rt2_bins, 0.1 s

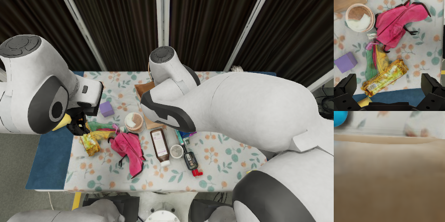R 459 -11 126, -1 -9 -100, 35 -93 8, 76. L 322 252 291, -4 0 -100, -100 2 4, 85. Camera 115 -19 878, 38 3 -92, 5 -100 -1

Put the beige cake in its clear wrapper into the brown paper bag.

0 128 128 128 128 128 128 24 128 128 128 128 128 128 0
